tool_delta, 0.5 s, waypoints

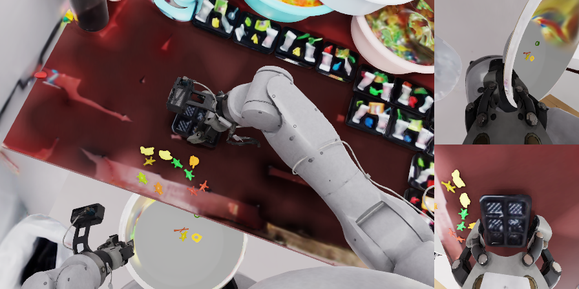R 123 825 319, -40 91 13, 31 0 95, 99. L -17 933 41, 43 83 36, 84 -52 18, 7. Camera 854, 19 93 30, 98 -20 0

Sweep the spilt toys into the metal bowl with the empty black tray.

R470504494500498500497 L525470487500500500493
